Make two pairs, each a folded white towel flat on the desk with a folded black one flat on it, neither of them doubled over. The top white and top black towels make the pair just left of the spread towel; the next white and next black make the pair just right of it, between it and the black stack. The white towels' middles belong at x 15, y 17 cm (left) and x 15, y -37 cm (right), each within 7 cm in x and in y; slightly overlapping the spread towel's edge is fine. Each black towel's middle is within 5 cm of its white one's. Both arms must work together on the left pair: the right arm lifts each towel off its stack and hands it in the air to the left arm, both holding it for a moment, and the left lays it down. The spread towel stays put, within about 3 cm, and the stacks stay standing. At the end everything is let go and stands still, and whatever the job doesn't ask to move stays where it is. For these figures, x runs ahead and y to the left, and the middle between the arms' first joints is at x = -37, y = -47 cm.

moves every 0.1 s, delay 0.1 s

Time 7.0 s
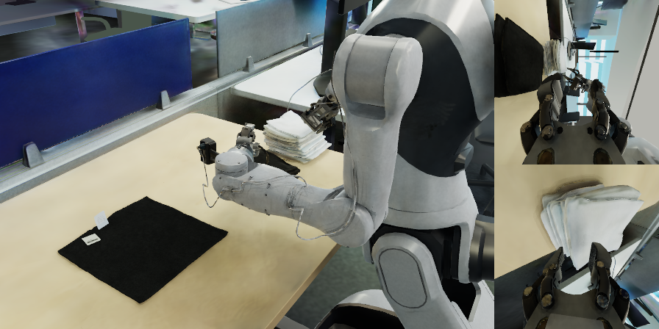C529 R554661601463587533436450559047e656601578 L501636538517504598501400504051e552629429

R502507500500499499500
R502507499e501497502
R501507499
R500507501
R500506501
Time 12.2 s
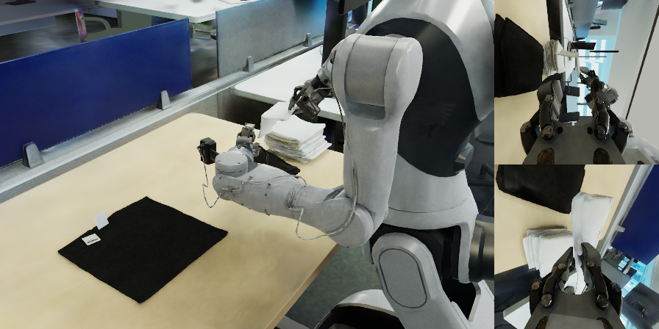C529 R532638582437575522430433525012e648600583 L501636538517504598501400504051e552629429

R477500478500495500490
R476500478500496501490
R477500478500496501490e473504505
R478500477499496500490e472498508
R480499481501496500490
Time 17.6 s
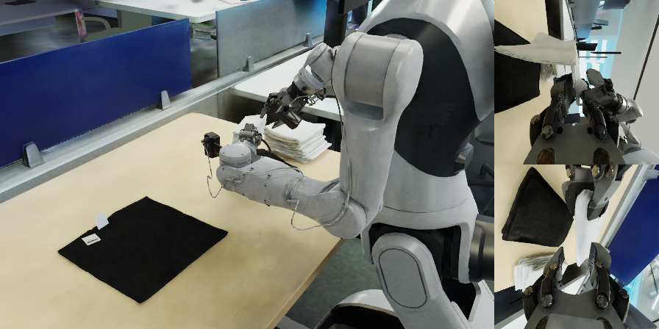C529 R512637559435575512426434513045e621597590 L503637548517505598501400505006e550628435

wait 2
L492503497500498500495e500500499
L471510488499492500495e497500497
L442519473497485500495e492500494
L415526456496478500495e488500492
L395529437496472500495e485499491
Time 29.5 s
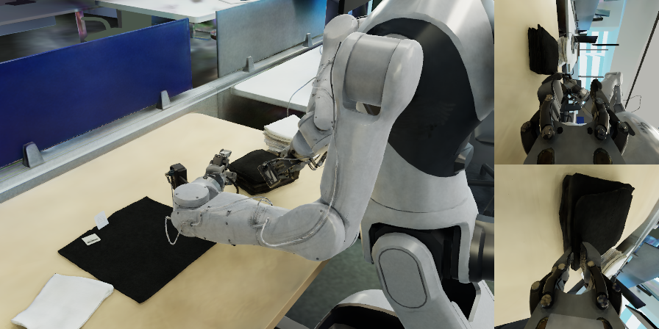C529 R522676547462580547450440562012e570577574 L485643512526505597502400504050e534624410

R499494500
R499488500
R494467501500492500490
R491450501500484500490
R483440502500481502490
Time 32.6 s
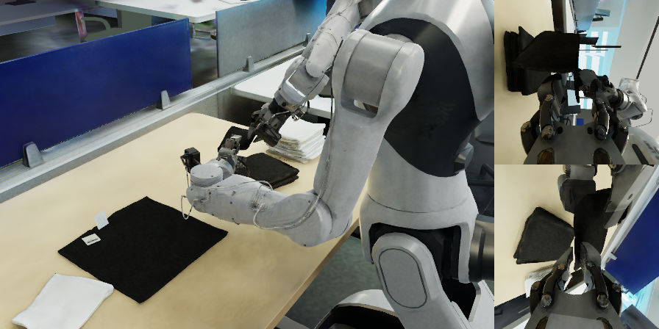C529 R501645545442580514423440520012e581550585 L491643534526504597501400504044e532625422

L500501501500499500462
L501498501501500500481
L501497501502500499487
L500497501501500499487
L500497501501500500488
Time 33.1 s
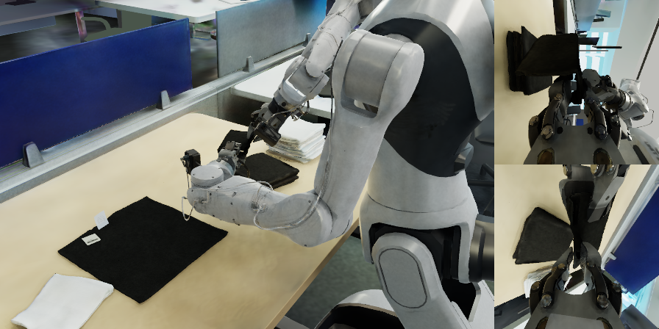C529 R500644545441580514423440520013e581550585 L491644534525504597501400504013e532625422

L500497501
L500498501
L500498501
hold
R503500499500500499534
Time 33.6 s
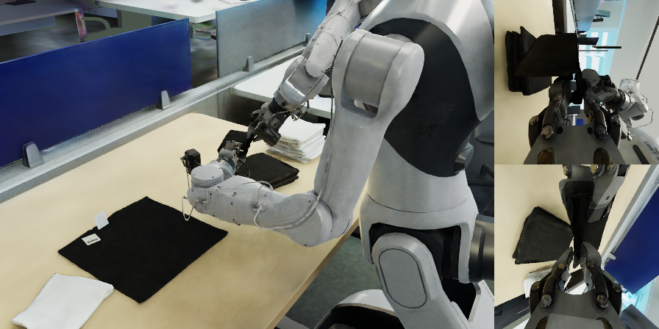C529 R500644546441580514423440520013e581550585 L492644534525504597501400504013e532626422

R504498499500500499534
R504496498500500500527 L500502500499500500493
R504494499500500500508 L500506498498500500495
R502496498 L500506498498500500495
R500498499e502504502 L500504498499500500495
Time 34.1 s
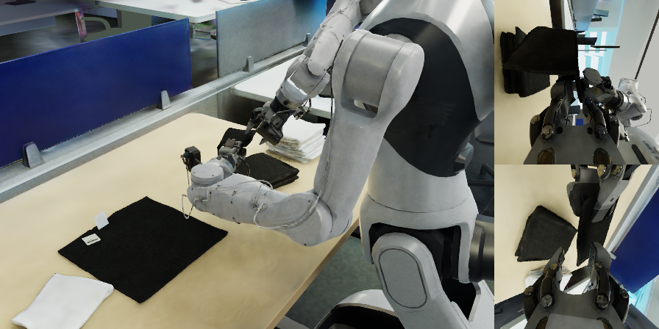C529 R502643545442580514422440520046e582549585 L492642535526503597501400503006e532626423

Re502504502 L500503499
L500502499
hold
hold
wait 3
L491501497500497500495e501500499
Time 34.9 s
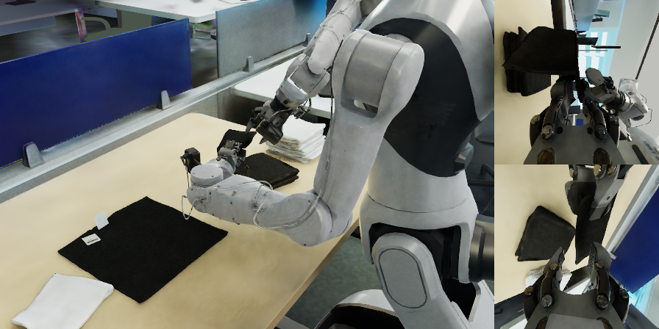C529 R502643545442580514422440520046e582550586 L491643535526503597501400503006e532625422

L465504488500488499495e501500496
L430508472500476499495e502500492
L400512449500466499495e504500488
L382514422500458498495e505499486
L376515392499453498495e506499483
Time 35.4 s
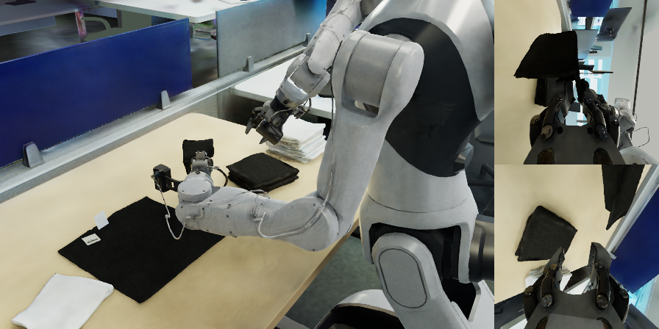C529 R502643545442580514422440520046e582550586 L460646520488503599499400503006e533625419

L426510426499471499495e504499489
L432509411499469500495e504499488
L420509373500458500495e506499486
L444509399499470499495e504498488
L460506398499472500495e504498490
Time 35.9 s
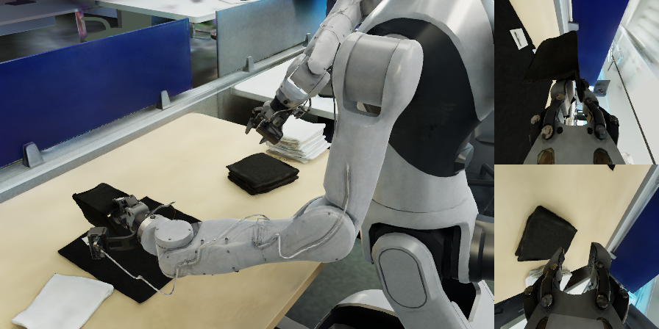C529 R502643545442580514422440520046e582550586 L417651469430505571496400503006e536625412

L460503373500464501495e505498489
L466503352499461501495e506497486
L485502386499471501495e505498490
L495500430500483501495e503499494
L499500472500493500495e501499497
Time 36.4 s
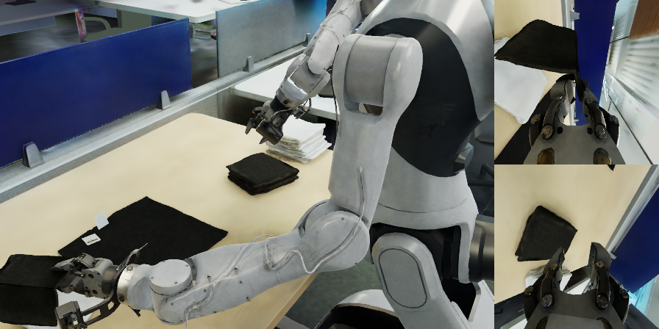C529 R502643545442580514422440520046e582550586 L403652413403504526496400502006e538624407

L500500494
hold
hold
hold
hold
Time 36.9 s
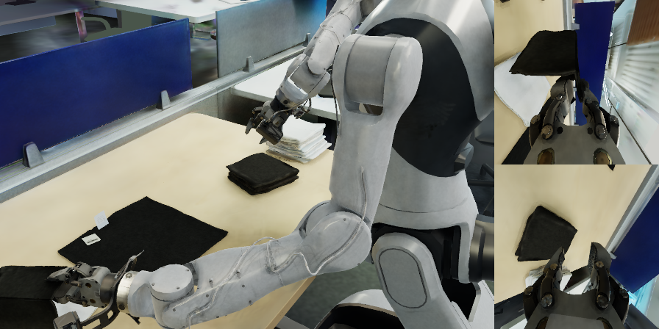C529 R502643545442580514422440520046e582550586 L403653409403504522496400502006e538624406

hold
hold
hold
R508502508500502500500 L501511504
R516504517500504499500 L502522508
R521506522500505499500 L503526514501501499495
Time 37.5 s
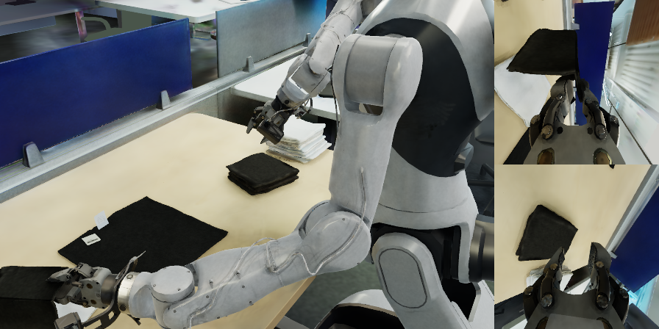C529 R504643547442580515423440522046e584550587 L404655410402504522497400502006e538624407

R520504523500505499500 L503521518
R521505522500505499500 L504514523500500498495
R520504522500506499500e522505512 L505511526500500497495
R520505522500505499500e523506512 L506509528499501495495
R520506521499505499500 L506512527499500494495
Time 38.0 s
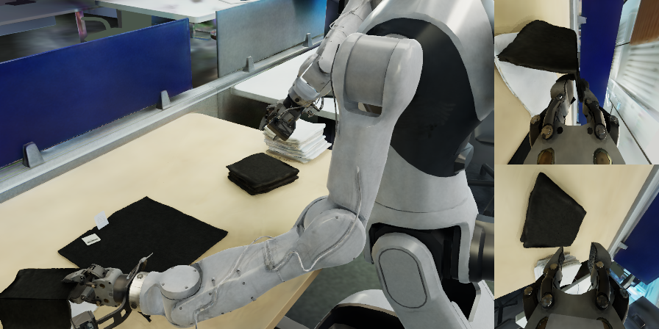C529 R514646558445581520424442529046e593551592 L406663420403507522493400501006e538625412

R521507521499505498500 L507515525498500492495
R521505521499505498500 L506516525498501490495
R520504522500505499500 L505517522497501489495
R520505522500505499500 L505519522497500488495
R520505521499505499500e526506507 L503512513497500486537
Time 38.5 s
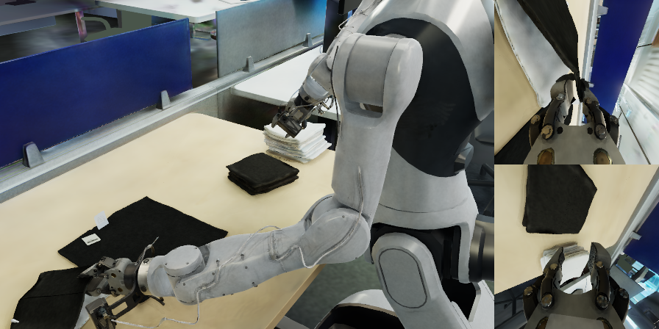C529 R524649568449583524425444536046e604552596 L409673431406526521475403506006e541627415

R520505521499505499500e527507506 L501504506496501484537
R521506521499506499500 L500496499496500485529
R521506521500505498500 L504497498496500485509
R520505521500505499500 L507498498496500485500
R519504521500505499500 L508497497496500485500
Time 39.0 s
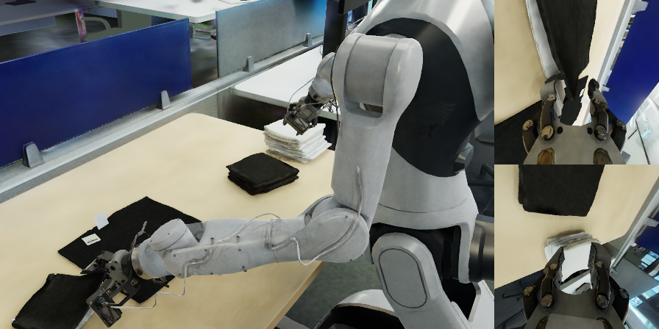C529 R534651578453584527428446543046e617554599 L412676434418554519447416511041e541626415

R520505521499505499500 L510491498496501487509
R520504522499505499500e529508500 L509483498497501489509
R519504521500505499500e528509499 L511473498498500494506
R517505518500505499500 L513467496499500497500
R513504512499503499500 L510473496
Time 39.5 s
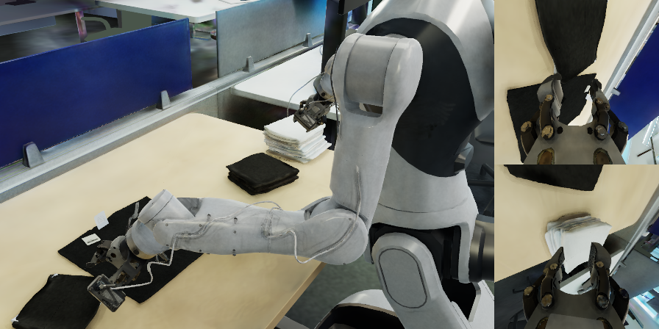C529 R544654589457585530431448550046e629557599 L418670432431571516431429516050e540626412

R515505515499504499500 L504486497
R516503519500505500500 L501496499
R512503515500503500500
R509504512500502500500
R509504512500503499500
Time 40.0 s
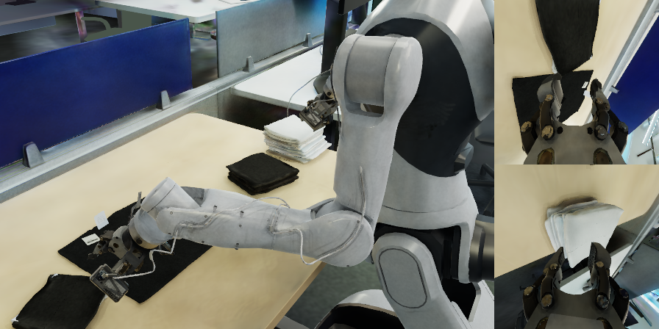C529 R551656595460586532433449554046e637559598 L420665432431571516431430516050e542626411

R510505512500503499500
R506503508 Le499498494
R503505506 Le499498493
R501506504
R502507503500501499500
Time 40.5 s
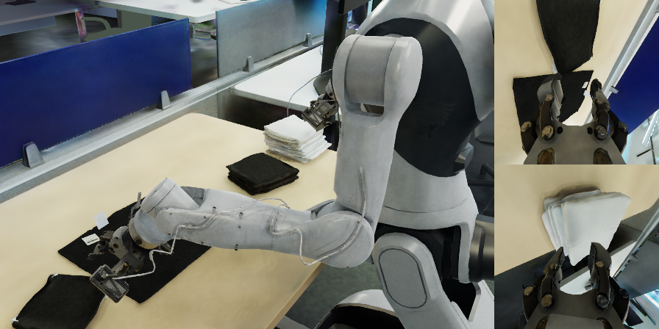C529 R554658599461586533435449556046e640560597 L420665431431571516431430516050e542625410

R502508502
R501507502
R501507503
R501506502
R501504501
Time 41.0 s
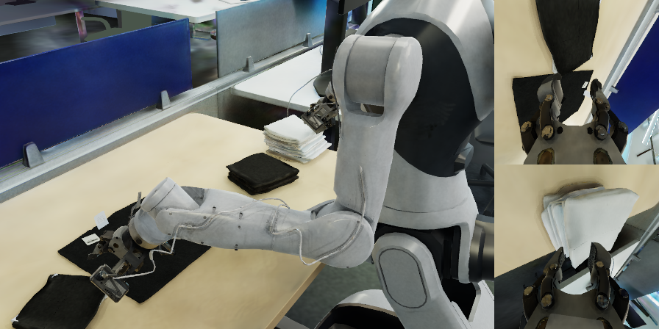C529 R554661600462586533435450557046e639560598 L420665432431571516431430516050e542625409

hold
hold
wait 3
R500503500
R500506500
R501507500
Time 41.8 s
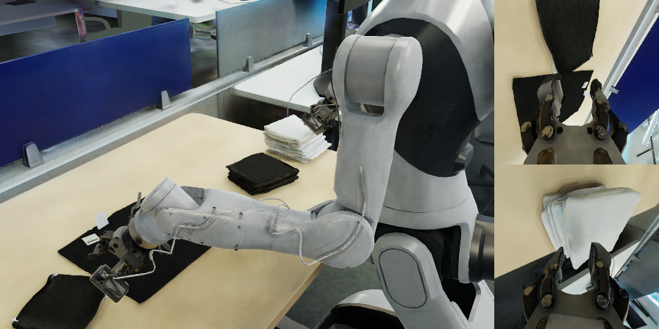C529 R554662600462586533435450556046e638560598 L420665432431571516431430516050e542625409

R501507500
R501507500
R501506500
R500507500
R500507500
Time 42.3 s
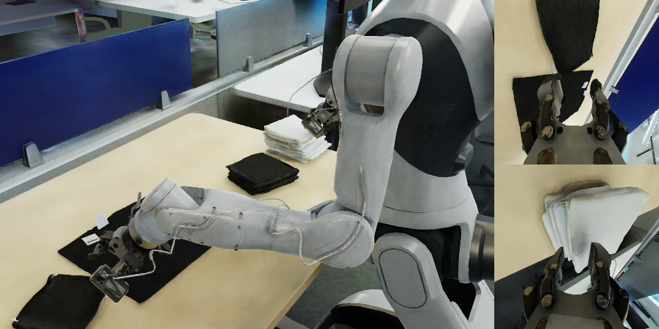C529 R554665601462586533435450556046e636561598 L420665432431571516431430516050e542625409

R500507500
R500506500
R500506500
R500500500
R500500500
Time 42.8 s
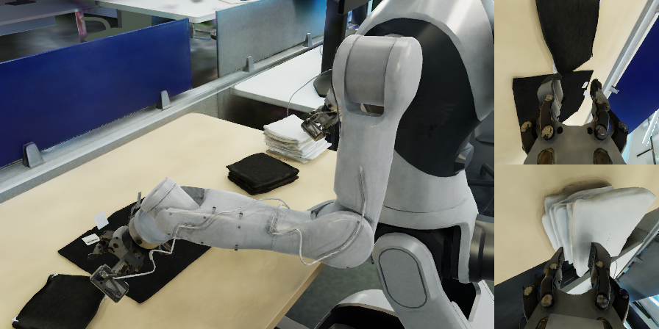C529 R554668601462586533435449556046e634561599 L420665432431571516431430516050e542625409

hold
hold
R509501492
R518503485
R511501491504500505500
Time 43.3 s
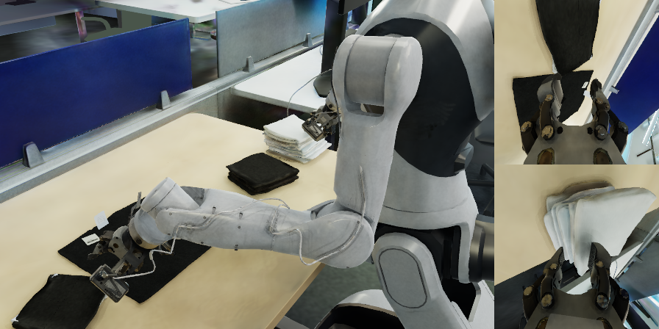C529 R555668599462586534435449556046e635562599 L420665432431571516431430516050e542625409

R498497502509500511500
R494496506510500512500
R495496505510500511500
R498499501505500506460
R501502498501500501460
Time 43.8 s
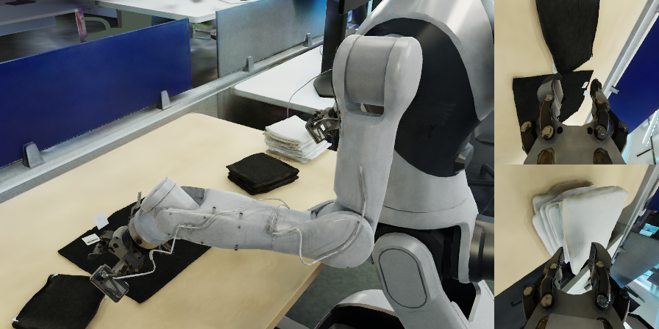C529 R554666601447572546446430547040e636565598 L420665432431571516431430516050e542625409

R500501500500500500466
R500500500500500500485
R500500500500500500485
R500500500500500500485
R499494500
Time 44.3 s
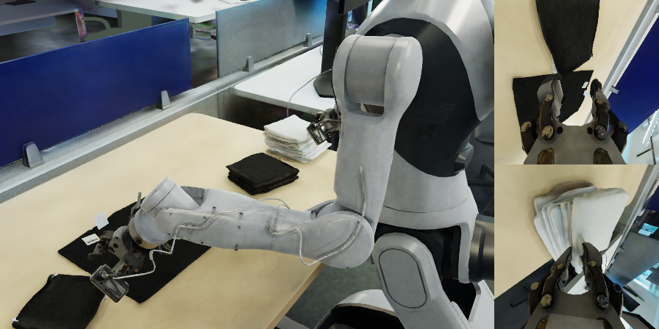C529 R554666601447571546446430547016e637565598 L420665432431571516431430516050e542625409

R499488500
R494466500500498501490e531496492
R491449500500495501490e546496487
R482437502500495503490
R477436502501495503490
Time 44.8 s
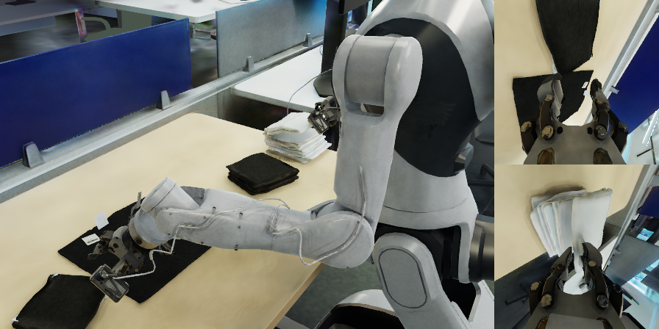C529 R553653599447573542442432544016e647564595 L420665432431571516431430516050e542625409

R483458502501497503490
R492482502
R499497501
hold
hold
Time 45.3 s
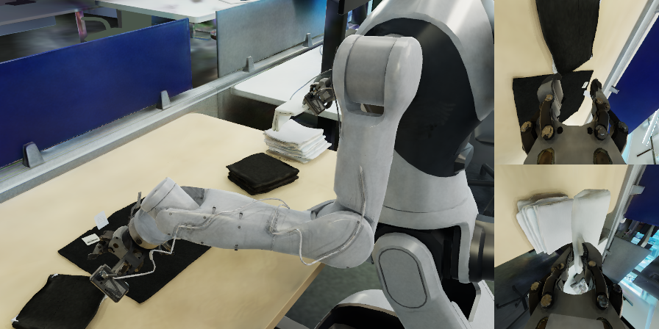C529 R548640600443572541442430542016e652562593 L420665432431571516431430516050e542625409

hold
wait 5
R488502491
R477504482499500499490
R471506476500498498490
R480505484
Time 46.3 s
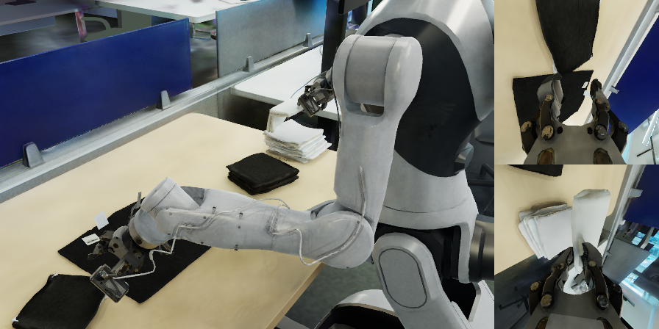C529 R542640596443572541442430543016e643560597 L420665432431571516431430516050e542625409

R480506483500499498490
R476507481
R470505476499498499490e454504503
R481505484e472506501
R480505484499500499490
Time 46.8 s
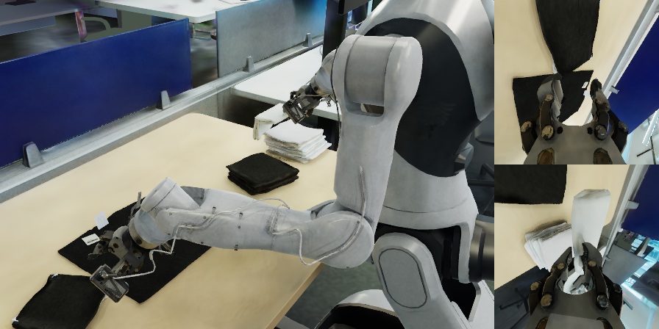C529 R530642586444573539441432543016e622557599 L420665432431571516431430516050e542625409

R476507481
R469506475500499499490
R480505483
R480504484500499499490e475510495
R476506482499500498490e471512492
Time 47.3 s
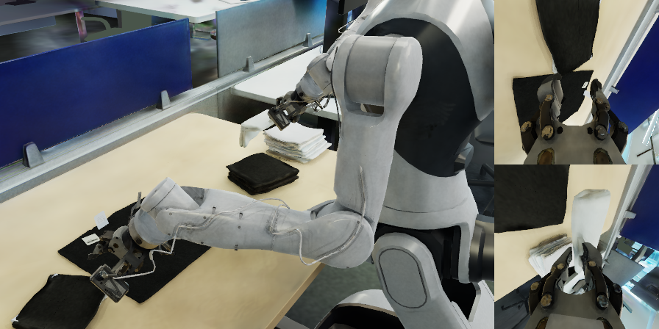C529 R519644578445574539440433543016e606559597 L420665432431571516431430516050e542625409

R470507475
R480505483
R480505483
R476506481499500498490
R470506475
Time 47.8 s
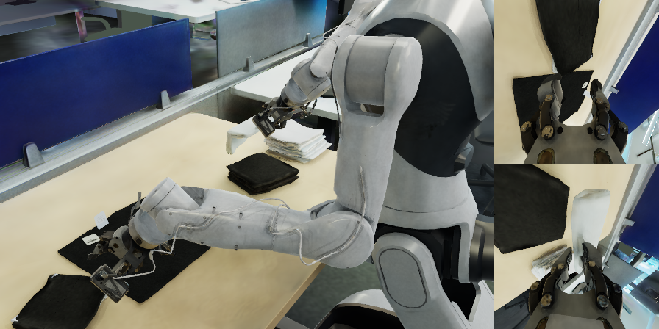C529 R508646569447576538438435544016e593563593 L420665432431571516431430516050e542625409

R480504485
R481505484499500499490
R476506481
R470506475499500499490
R481505483
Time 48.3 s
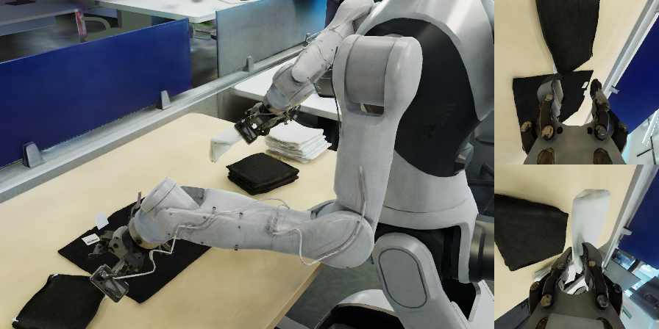C529 R495648560448577536437436545016e580566585 L420665432431571516431430516050e542625409

R480505484500500499490
R476506481500500498490
R471506475499500498490
R480505483
R480505483
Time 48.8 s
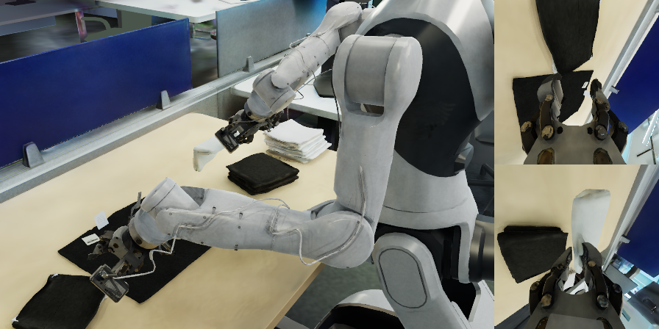C529 R483650551450579536436438545016e569569575 L420665432431571516431430516050e542625409

R476506480499500499490
R471506474498499498490
R481504483
R481504484
R476506481
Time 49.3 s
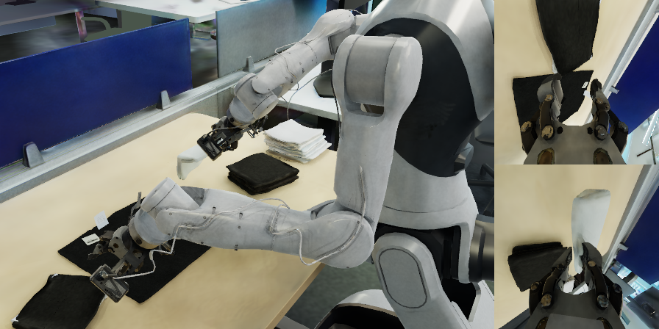C529 R472652542451580534434440546016e562573563 L420665432431571516431430516050e542625409

R476506478
R481509481499500499490
R483511483
R491517485e497519477
R500523488e501522485
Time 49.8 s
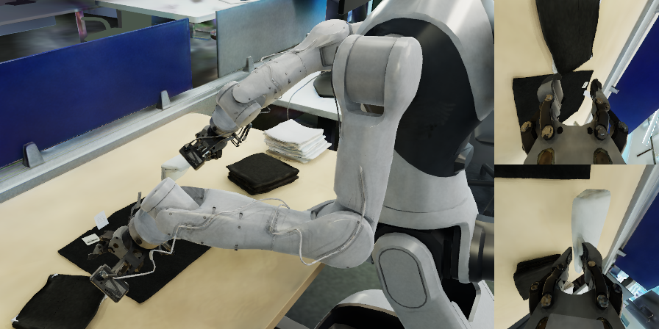C529 R462655534451580534434441546016e556577550 L420665432431571516431430516050e542625409

R512525488
R517521486
R521517484
R524515485
R524516484
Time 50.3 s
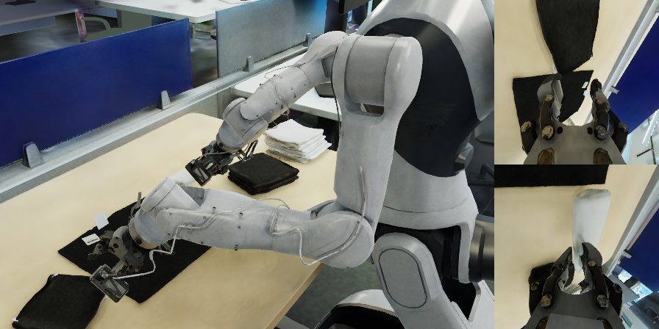C529 R467663528451580534435441547016e558584548 L420665432431571516431430516050e542625409

R524520484
R523524486e507518499
R520524487e507520497
R517527489
R514526490
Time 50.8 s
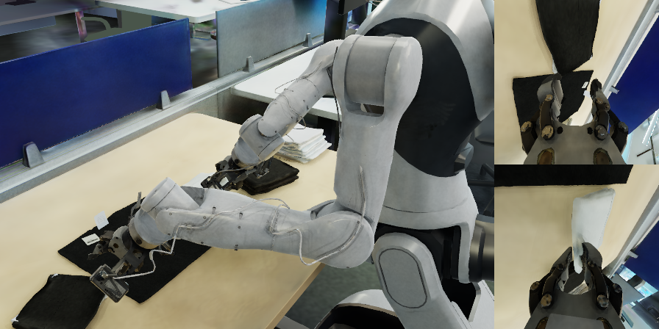C529 R477672521451581534434441547016e560590549 L420665432431571516431430516050e542625409

R511524493
R508521493
R506512495500500500532
R506505495500500500532
R507495494500500500526
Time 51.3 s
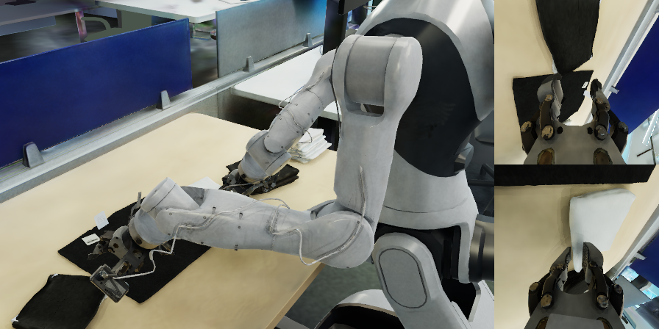C529 R481681518452581533434441547029e562594546 L420665432431571516431430516050e542625409

R510490494501500500508
R511478493
R512469492
R516467498499501500500e502488520
R521470506499503499500e503486524
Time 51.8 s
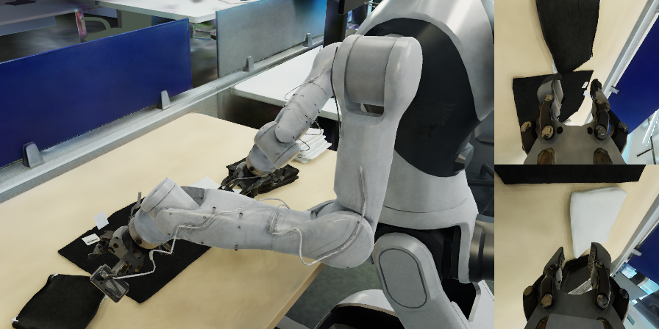C529 R487672515452581534434441547046e562591551 L420665432431571516431430516050e542625409

R524484517498505499500
R525494522498506499500
R523500523499506498500
R522502522499505498500e505487519
R524503524499506499500e506484520
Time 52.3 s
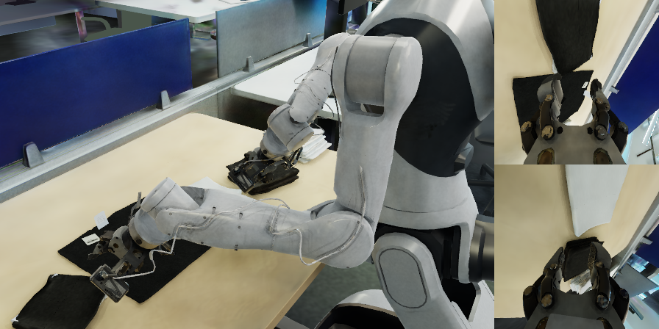C529 R499666523457583536438444555046e566587563 L420665432431571516431430516050e542625409

R523503528500506499500
R525504527499506498500
R527504527499507498500
R526504526499507498500e509484517
R522505523499505498500e506482514
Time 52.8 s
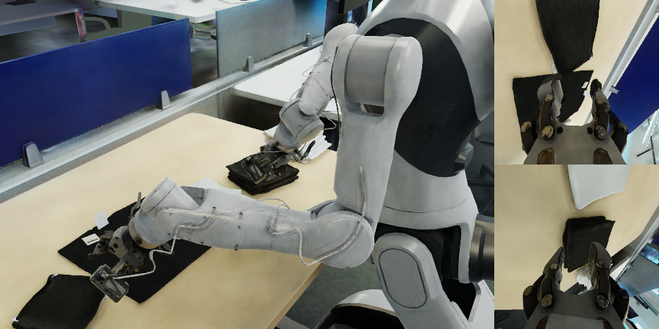C529 R511668536464585538443448563046e571583573 L420665432431571516431430516050e542625409

R516504522500504499500
R515505517500504499500
R513505512500503499500
R509504508e498488502
R505505507e495487499
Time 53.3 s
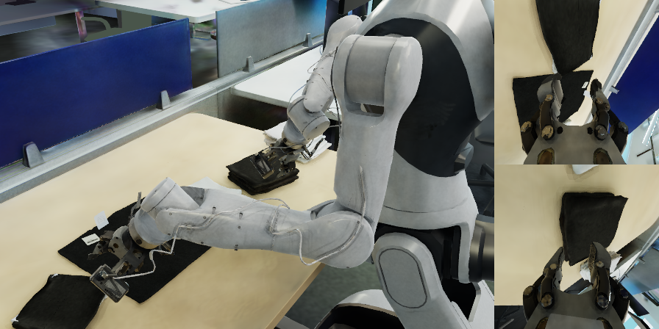C529 R518670544468586539447450568046e574579578 L420665432431571516431430516050e542625409

R502505506501500500500
R503507505
R503507504500501499500
R504508504e497497498
R504508504e497496498
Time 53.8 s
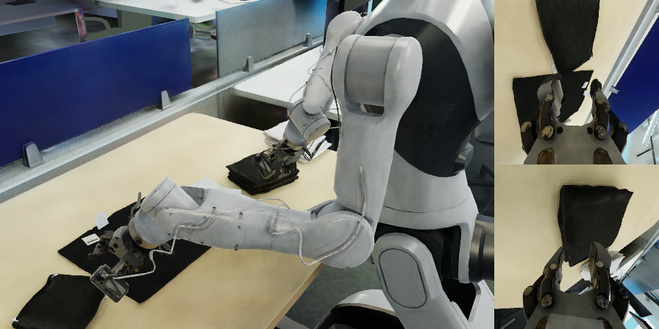C529 R520672546469586539447450569046e574576578 L420665432431571516431430516050e542625409

R502505505501501500500
R502503503
R501502501
R502502500
R502502499
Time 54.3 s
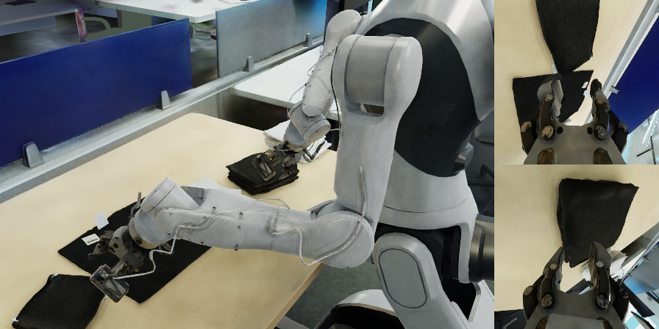C529 R520674547469586540448449569046e573575578 L420665432431571516431430516050e542625409

R501502499
R501502500
R501502500
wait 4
R501503499
R501505498
R501506498499499499500
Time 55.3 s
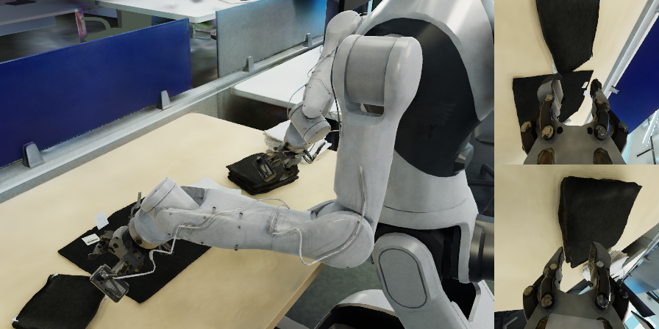C529 R521675547470586540448450569046e573576577 L420665432431571516431430516050e542625409

R500506499
R501506500
R501506500
R500506500
R499506500e496500496
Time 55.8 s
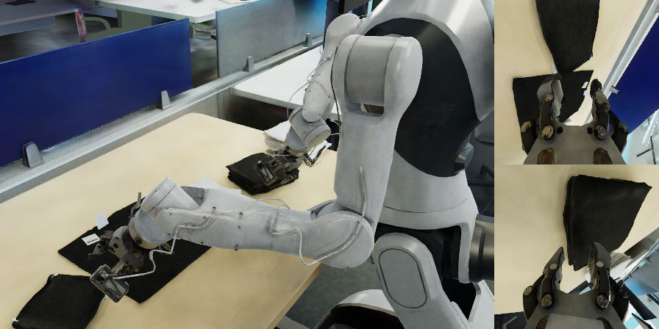C529 R521678547470587539447451569046e573578577 L420665432431571516431430516050e542625409

R500506500e497500496
R499506501
R498506501
R500506500
R500500500
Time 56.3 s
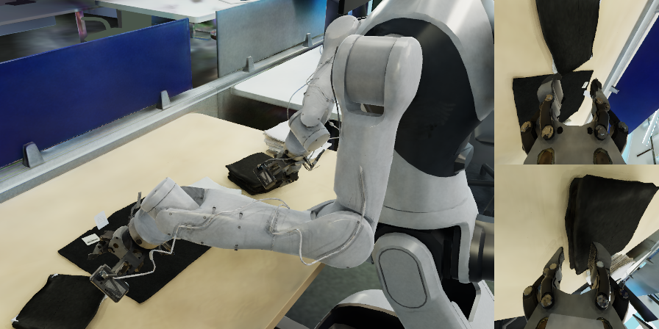C529 R521681547470587539447451569046e572579575 L420665432431571516431430516050e542625409

R500500500
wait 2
R507501491
R513503481
R508500487502499502500
R499496501505499504500
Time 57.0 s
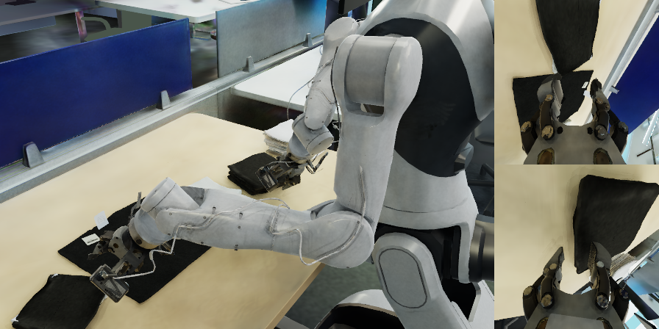C529 R523681543469586540448450569047e571579574 L420665432431571516431430516050e542625409

R494492510507500505500
R492491510507500505500
R494494506504500503460
R497497503502500501460
R498498502501500501466
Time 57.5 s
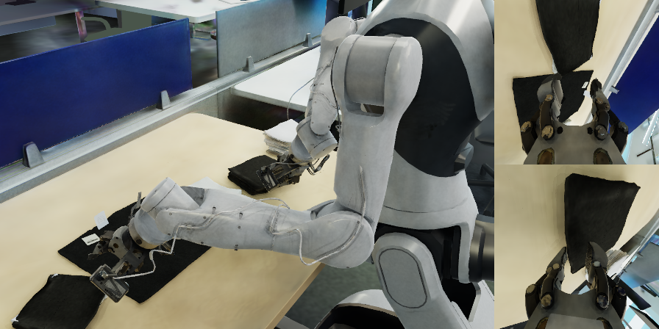C529 R522679545464581547451441564025e568578571 L420665432431571516431430516050e542625409

R498498501500500501485
R499499501500500500488
R499499501500500500488
R499499501500500501488
R499493500
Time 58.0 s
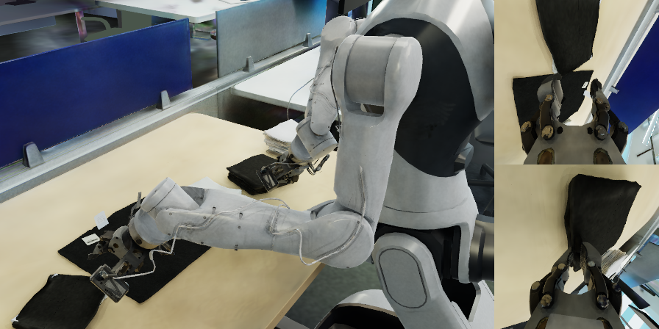C529 R521679546464580547451441564013e568577572 L420665432431571516431430516050e542625409

R499487500
R494467501500492500490
R490450501500484500490
R483440503500481501490
R480440503500481501490
